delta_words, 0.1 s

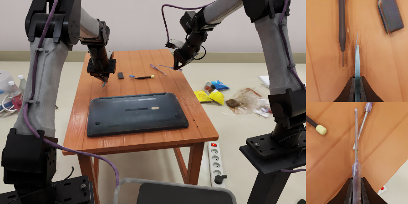R 107 410 924, -38 87 30, 62 0 79, 9. L -188 434 849, 1 91 42, 100 0 -4, 5. Camera 465, 1 54 84, 100 -1 0

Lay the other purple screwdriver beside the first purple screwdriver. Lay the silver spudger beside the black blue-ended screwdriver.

R left 2 up 9 away 48 tipaway 2 cw 20 tipleft 2 close 9 L left 53 up 38 away 32 tipaway 6 ccw 4 close 5
